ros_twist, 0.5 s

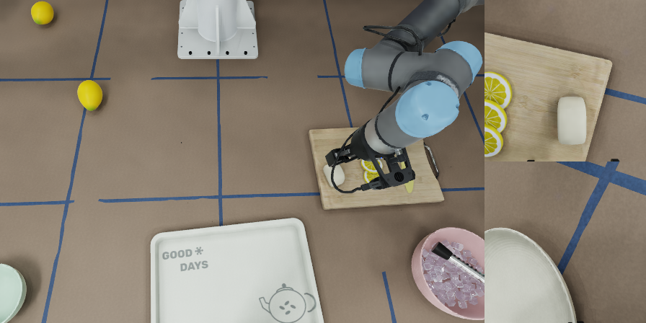R 463 -859 34, -27 46 -85, 42 -74 -53, 5. L 551 301 122, -17 -4 -98, 25 -97 -1, 68. Camera 854 -1 801, -41 7 -91, 6 100 5

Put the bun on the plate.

right_twist: {linear: {x: 0.001, y: -0.001, z: 0.105}, angular: {x: -0.01, y: 0.00, z: 0.00}}
right_gripper: {position: 0.000}
left_twist: {linear: {x: 0.000, y: 0.003, z: 0.001}, angular: {x: 0.01, y: 0.00, z: 0.00}}
left_gripper: {position: 0.068}
